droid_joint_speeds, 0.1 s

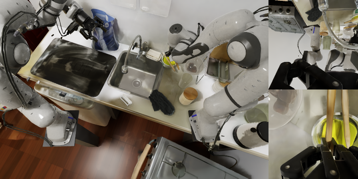R joints 12 7 11 -143 -33 149 40, 453 -316 98, 16 -22 -96, -15 96 -24, 14. L joints -39 3 28 -117 -55 87 119, 406 168 366, -48 -73 -49, 86 -50 -9, 89. Camera -245 -2 1070, 41 -1 -91, -2 -100 0

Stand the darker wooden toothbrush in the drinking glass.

[0.20, -0.65, 0.30, -0.20, -0.02, -0.55, 1.40, 1.00, 0.00, 0.00, 0.00, 0.00, 0.00, 0.00, 0.00, 0.00]
